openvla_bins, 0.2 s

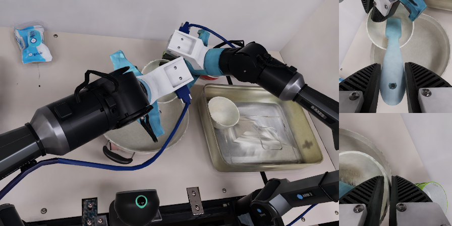R -8 -130 730, -67 -13 73, 36 -92 17, 9. L -56 -41 597, 3 -10 99, 46 89 7, 30. Camera 734, 30 -51 -80

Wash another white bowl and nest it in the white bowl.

128 128 128 128 128 128 0 122 132 110 128 123 130 0
